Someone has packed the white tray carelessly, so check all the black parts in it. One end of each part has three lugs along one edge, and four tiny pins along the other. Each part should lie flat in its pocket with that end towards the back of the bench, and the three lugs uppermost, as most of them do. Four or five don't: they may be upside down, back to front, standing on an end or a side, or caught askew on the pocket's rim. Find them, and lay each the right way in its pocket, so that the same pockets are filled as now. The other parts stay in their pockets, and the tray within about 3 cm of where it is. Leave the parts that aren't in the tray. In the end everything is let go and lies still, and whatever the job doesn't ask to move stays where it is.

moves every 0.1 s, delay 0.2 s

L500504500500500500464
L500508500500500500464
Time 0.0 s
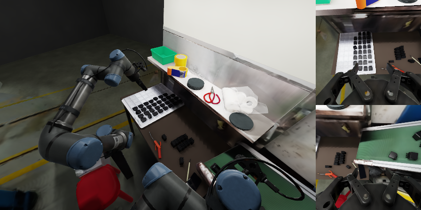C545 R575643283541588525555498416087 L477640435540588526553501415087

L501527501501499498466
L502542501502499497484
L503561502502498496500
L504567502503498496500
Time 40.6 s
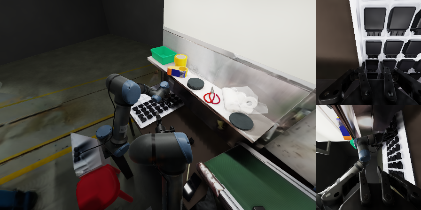C545 R501679403482497598501600503039 L532729474521597514443500582049

L500495501
L500491501
L498484500
L496481499
L481484495499500502500
L468490491498500504500
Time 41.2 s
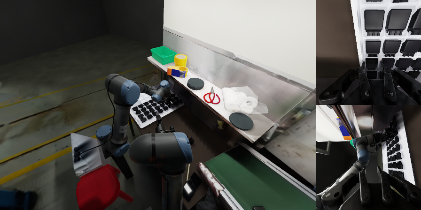C545 R501679403482497598501600503039 L532726474521597514443500582049

L447494484496500507500
L437494481495500508500
L428494478494500509500
L428494478494499509500
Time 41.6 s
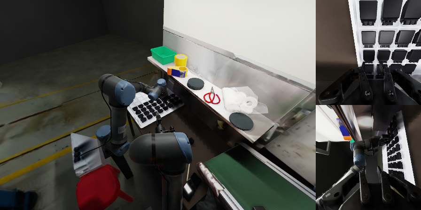C545 R501679403482497598501600503039 L519723470515598511443500582049

L433502480494499509500
L439510482495500508500
L459516488497500505500
L474515492498500503500
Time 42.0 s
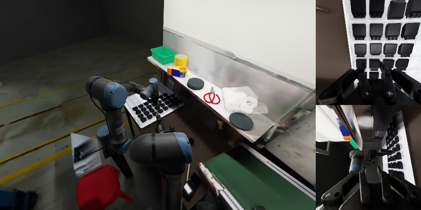C545 R501679403482497598501600503039 L494723462504600503442500581049

L491509498
L496505498
hold
hold
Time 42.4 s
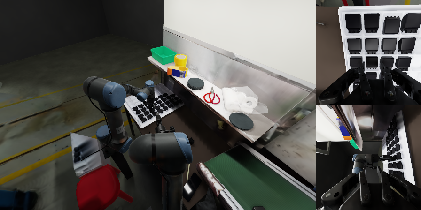C545 R501679403482497598501600503039 L485727459500600500442500581049

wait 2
L500501500500500500504
L500502500
L500507501
L500511500
L500511500
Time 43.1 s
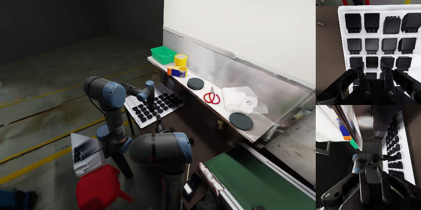C545 R501679403482497598501600503039 L485728459500600500442500581053

L500508500
L500503500500500500460
L500501500500500500460
L500500500500500500460
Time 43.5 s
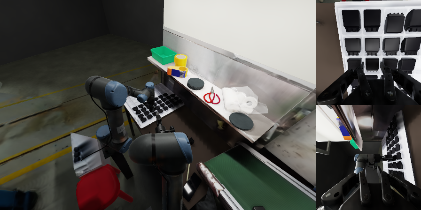C545 R501679403482497598501600503039 L485731459500600500442500581052

L500500500500500500460
L500499500500500500460
L500499500500500500460
L500495500
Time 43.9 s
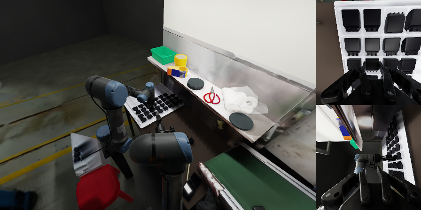C545 R501679403482497598501600503039 L485731459500600500442500581043

L500491500
L501482501
L501476501
L502476498501498500490
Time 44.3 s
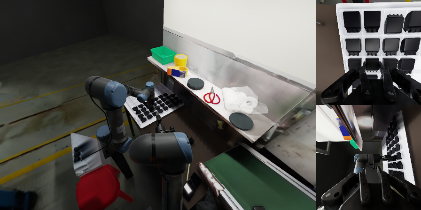C545 R501679403482497598501600503039 L485730459500600500442500581043

L502482495501496500490
L506476482500486500490
L509466472499478500490
L513453459499468500490
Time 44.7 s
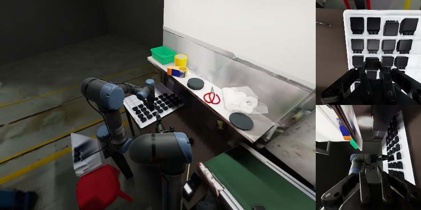C545 R501679403482497598501600503039 L486722457500600500439500579043

L514449455499464500490
L515446451499461500490
L516445451499462500490
L516446451499462500490
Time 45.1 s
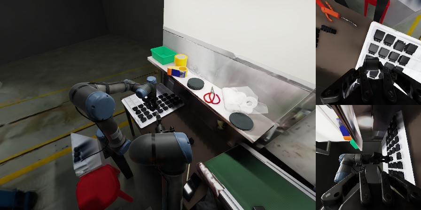C545 R501679403482497598501600503039 L490707443499600498413500550043

L516445451499462500490
L513453457499467500490
L511459463499472501490
L507475478500483500490
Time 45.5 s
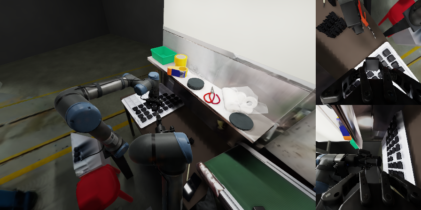C545 R501679403482497598501600503039 L496688425500600496400500504043

L505485488500490500490
L501495497
L501498498
hold
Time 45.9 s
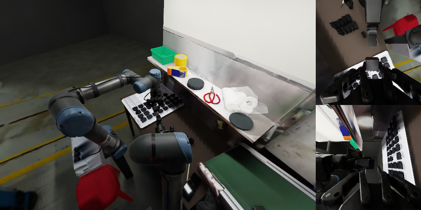C545 R501679403482497598501600503039 L498679417500600496401500483043

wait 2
R499499502498500500500
R499499503497500501500
R498498510
R497500515
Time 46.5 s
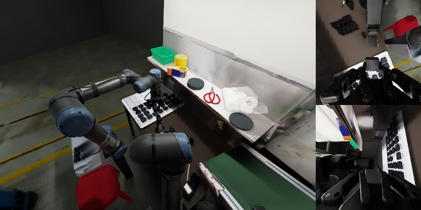C545 R501679404482498598500600502039 L498679417500600496402500482043

R496500523
R496502525
R496502523
R496502519
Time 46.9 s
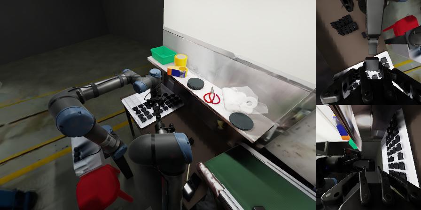C545 R500678409482499598500600501039 L498679417501600496402500482043

R497502511
R498501506
R499502501499500500460
R500502501499500500460
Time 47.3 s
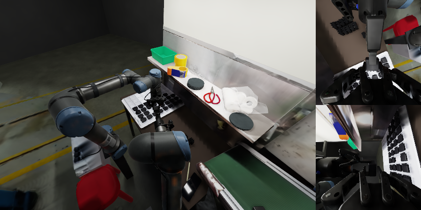C545 R499678415482499598500600501039 L498679417501600496402500482043

R500501500499500500461
R500499500500500500475
R500499500500500500475
R500500500500500500475
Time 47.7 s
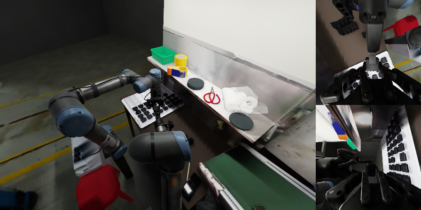C545 R499678415482500598500600499025 L498679417501600496402500482043

hold
L500500500500500500528
L500499500500500500528
L500500500500500500528
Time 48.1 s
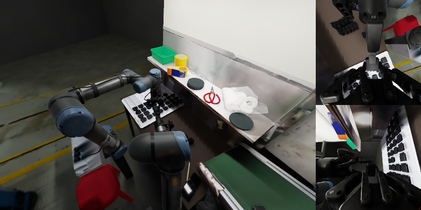C545 R499678415482501598500600499025 L498679417501600496402500482043

R500500500500500499490 L500500500500500500519
R500500500502500490490 L500500500500500500506
R500500500503500480490
R500501500506500462490
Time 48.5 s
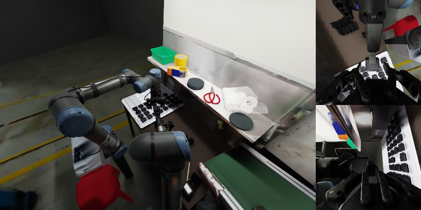C545 R499678415483500598501600500025 L498679417501600496402500482071

R500502500508500450490 L500501500
R499501500510500440490 L500501500501500500500
R499501500510500439490
R499502500510500438490
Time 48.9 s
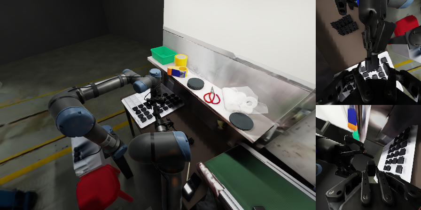C545 R499678415483500598548588508025 L498679417501600496402500482071

R501501500510500438490 L500500500501500501500
R500501500510500438490 L500501500
R500501500510500438490
R500501500511500438490
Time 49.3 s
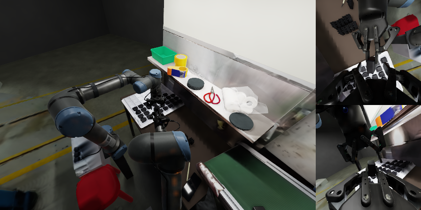C545 R499678415483500598595527517025 L498679417500600497402500482071

R500501500511500438490 L500501500501500500500
R500502500510500438490
R500502500510500438490 L500501500
R500502500510500439490
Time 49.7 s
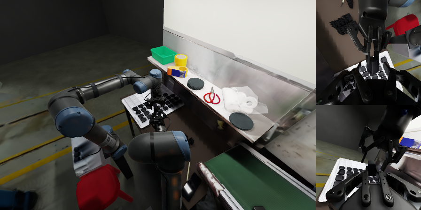C545 R499678415482499598585450515025 L498679417500600498402500482071

R500501499510500440490 L500500500501500500500
R500502500508501451490
R500503500506501462490
R500502500503500480490 L500501500501500500486
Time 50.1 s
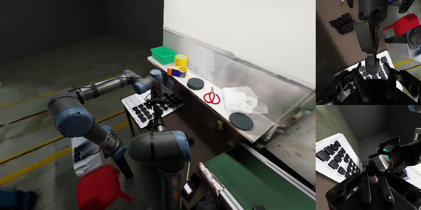C545 R499678415482499598526404504025 L498679417500600499402499482071

R500503500501500490490 L500500500501500500486
R500502500 L500500500501500500488
hold
R500502500
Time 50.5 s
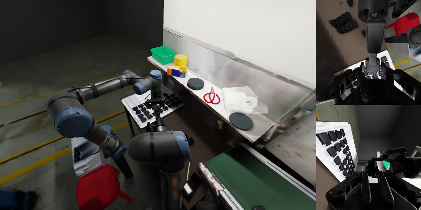C545 R499678415482499598501400499025 L498679417500600500402500482057

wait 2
L500499500
L500498500
L500498500500500500460
L500498500500500500460
L500499500500500500460
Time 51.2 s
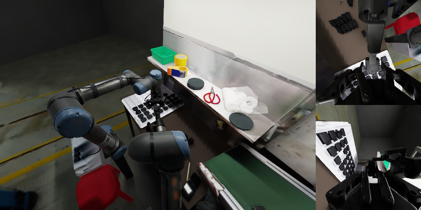C545 R499678415483500598500400500025 L498679417500600500402500482056

L500500500500500500460
L500500500500500500460
L500500500500500500460
R500500500500500500515
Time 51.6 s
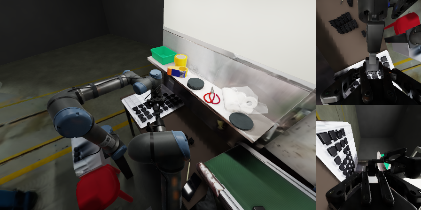C545 R499678415483500598500400500025 L498679417500600500402500482043

R500500500500500500515
R501500494500500500515
R502500487500500500509
R504499475 L500501501
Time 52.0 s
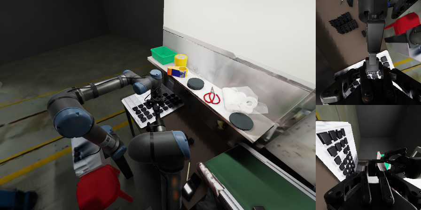C545 R499678415483500598500400500035 L498679417500600500402500482043

R506497467 L500502502500502500490
R505497471 L497514513500510500490
R504496480 L493525522499517500490
R501497492 L489542536499527501490
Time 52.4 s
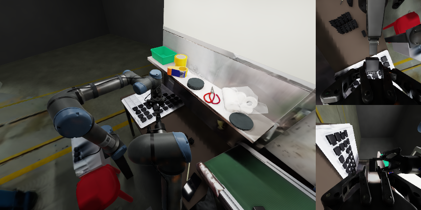C545 R500679407483500598500400500039 L498679418500600500401500484043

R501497496 L487549543499533501490
R500497499 L486556549500538501490
R500498499 L485555549499538500490
R500498499 L485556548499538500490
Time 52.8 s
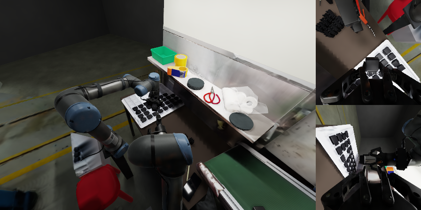C545 R501679403483500598500400500039 L495693431500600500402500518043

R500498500 L484556548499538500490
R500498500 L486553545500535500490
L487550543499533500490
L490536530499523501490
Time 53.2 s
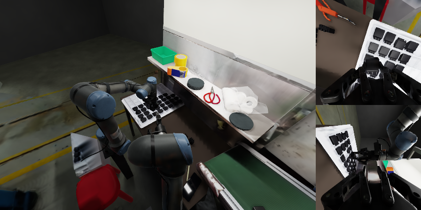C545 R501679403483500598500400500039 L489712448500600500421500562043

L493525520499516501490
L497510507500506500490
L498505504
hold
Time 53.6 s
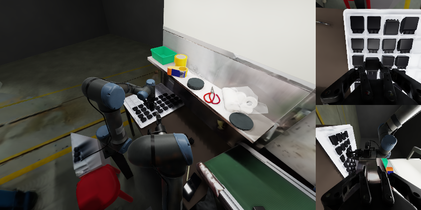C545 R501678403483500598500400500039 L486724459499600500441500581043

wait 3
L500502500
L499502500
L499507500
L499511500
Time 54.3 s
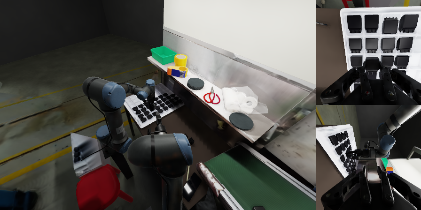C545 R501678403483500598500400500039 L486725459499600499442500582044

L500515500
L500516499
L500514499
L500511499
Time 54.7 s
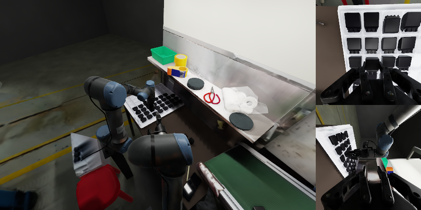C545 R501678403483500598500400500039 L486728459500600500442500582044

L500507500
L500504499
L500502499500500500514
L500501499500500500505
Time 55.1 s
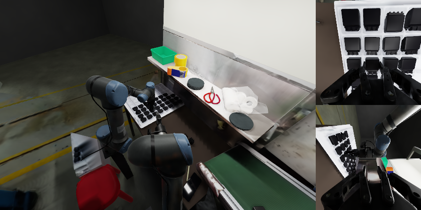C545 R501678403483500598500400500039 L486731459500600500442500582044

L500501499500500500505
hold
hold
hold
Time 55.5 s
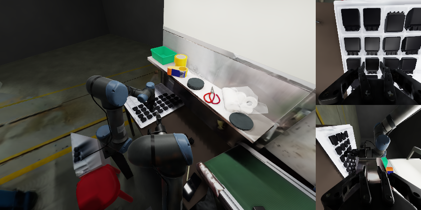C545 R501678403483500598500400500039 L486732459500600500442500582049

hold
L500497500
L500493500
L500480500
L500470501
L493471500
L486480499
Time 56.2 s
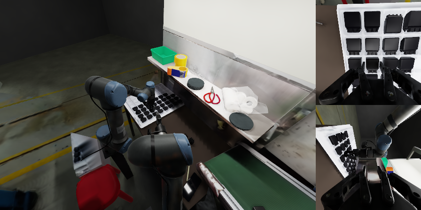C545 R501678403483500598500400500039 L486728459499600499442500582048

L465496496
L449505493
L435512491
L433511491
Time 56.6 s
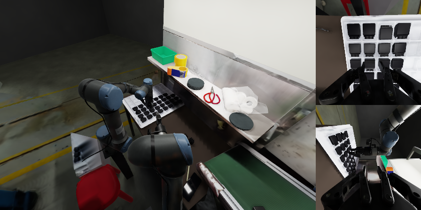C545 R501678403483500598500400500039 L478722458499600499442500582048

L445510493
L459507495
L480503498
L489501499
